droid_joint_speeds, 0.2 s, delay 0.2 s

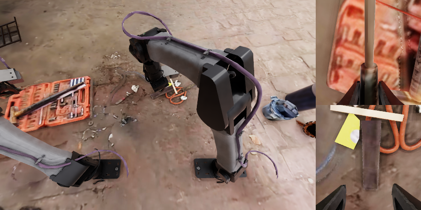R joints 38 129 111 -74 10 104, 354 -9 80, 7 -16 -99, -91 -42 0, 51. L joints 52 138 132 -77 8 111, 319 632 108, 18 2 -98, -84 -52 -16, 19. Camera 60 -1 554, 38 0 -92, -1 -100 0

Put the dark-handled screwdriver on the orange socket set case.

[-0.03, 0.05, -0.32, 0.35, 0.00, -0.03, 0.44, 0.00, -0.05, -0.49, 0.41, 0.00, 0.00, 1.00]
